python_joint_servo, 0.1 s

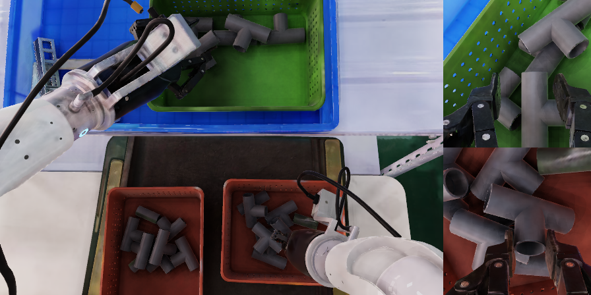R joints 90 -79 -83 49 -106 -65 151, 472 -71 107, 12 16 -98, -33 -92 -20, 22. L joints -101 70 60 -29 85 41 -20, 774 101 388, 72 -44 -53, -68 -60 -43, 41. Camera 455 18 896, 26 8 -96, 6 -100 -6
right.servo_j([1.571, -1.381, -1.445, 0.864, -1.851, -1.128, 2.628])
right.gripper.move(0.022)
left.servo_j([-1.762, 1.225, 1.052, -0.512, 1.477, 0.724, -0.350])
left.gripper.move(0.041)

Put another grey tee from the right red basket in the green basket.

right.servo_j([1.566, -1.376, -1.445, 0.867, -1.853, -1.123, 2.618])
right.gripper.move(0.000)
left.servo_j([-1.765, 1.228, 1.047, -0.500, 1.470, 0.728, -0.335])
left.gripper.move(0.042)
